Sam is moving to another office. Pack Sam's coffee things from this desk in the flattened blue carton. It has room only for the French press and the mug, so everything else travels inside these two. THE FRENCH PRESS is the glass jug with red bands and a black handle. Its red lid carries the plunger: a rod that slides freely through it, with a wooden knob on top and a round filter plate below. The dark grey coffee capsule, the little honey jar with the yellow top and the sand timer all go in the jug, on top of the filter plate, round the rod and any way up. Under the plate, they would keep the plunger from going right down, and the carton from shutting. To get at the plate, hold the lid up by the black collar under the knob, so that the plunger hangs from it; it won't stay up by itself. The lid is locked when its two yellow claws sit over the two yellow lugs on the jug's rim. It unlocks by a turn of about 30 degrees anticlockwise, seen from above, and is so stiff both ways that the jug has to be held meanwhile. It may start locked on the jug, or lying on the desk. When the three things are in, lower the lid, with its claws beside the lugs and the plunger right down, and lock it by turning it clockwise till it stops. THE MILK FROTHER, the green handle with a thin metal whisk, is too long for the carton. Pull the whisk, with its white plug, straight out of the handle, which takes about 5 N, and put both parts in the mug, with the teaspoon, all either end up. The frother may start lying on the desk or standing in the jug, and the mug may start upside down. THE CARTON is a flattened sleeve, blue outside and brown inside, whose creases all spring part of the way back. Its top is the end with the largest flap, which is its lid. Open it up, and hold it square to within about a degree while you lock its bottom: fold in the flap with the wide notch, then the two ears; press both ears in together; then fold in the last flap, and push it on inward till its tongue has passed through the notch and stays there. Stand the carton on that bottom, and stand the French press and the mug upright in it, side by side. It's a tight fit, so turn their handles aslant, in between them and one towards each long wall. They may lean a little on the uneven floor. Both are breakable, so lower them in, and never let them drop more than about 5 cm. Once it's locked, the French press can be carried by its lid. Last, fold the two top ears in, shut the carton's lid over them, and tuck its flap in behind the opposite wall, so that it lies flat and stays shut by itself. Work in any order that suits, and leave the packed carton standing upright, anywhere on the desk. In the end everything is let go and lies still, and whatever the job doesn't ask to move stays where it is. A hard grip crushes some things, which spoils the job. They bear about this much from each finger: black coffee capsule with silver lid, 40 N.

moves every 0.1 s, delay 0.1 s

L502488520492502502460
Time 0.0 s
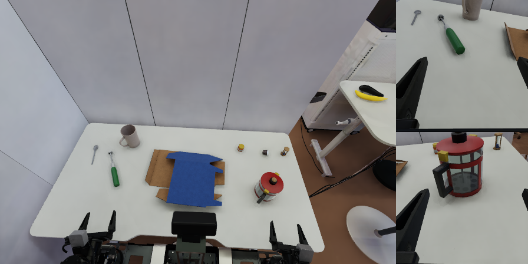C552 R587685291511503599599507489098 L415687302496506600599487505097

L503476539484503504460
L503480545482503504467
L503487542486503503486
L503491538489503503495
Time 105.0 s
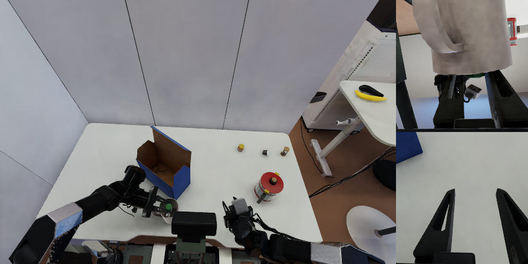C552 R537684312476542587596494529044 L480684305584553490519489598024

R519505499502518500500
R519505500502518499500
R519505500502518499500
R520505500502518499500
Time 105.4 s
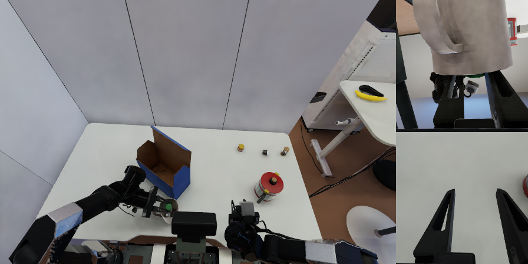C552 R547686312501539592600496500044 L480685305584553490519489598024

R520506501502518498500
R520506502502519497500
R520506502502519497500
R521506503501519496500
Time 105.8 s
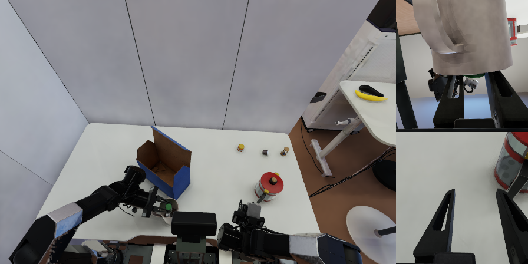C552 R556687311525536590596500473044 L480685305584553490519489598024

R520506503501518496500
R517505503501516496500
R514505502500513496500
R508504502500508497500
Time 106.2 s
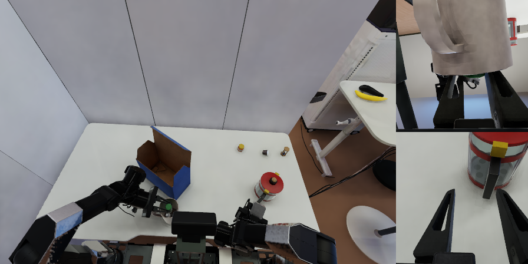C552 R564688311546534582587500451044 L480685305584553490519489598024

R507503502500506498500
R508502501500507500500
R508502501500508500500
R508502502501507500500
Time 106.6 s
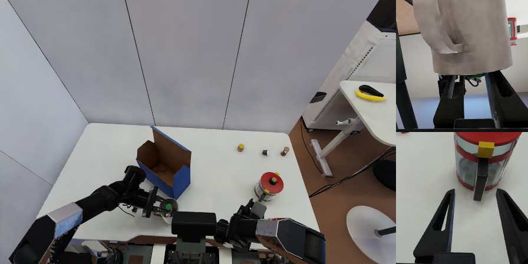C552 R567689311553533578583499444044 L480685305584553490519489598024

R508502502501507500500
R509502501501507500500
R505501501500505499500
R502501500
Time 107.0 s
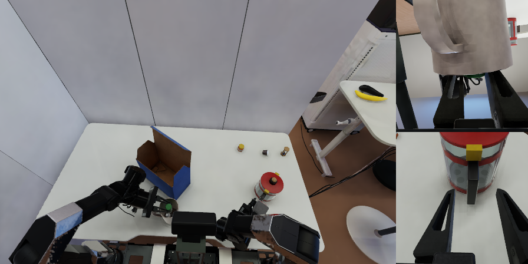C552 R570690311560533573577500437044 L480685305584553490519489598024

hold
hold
hold
hold
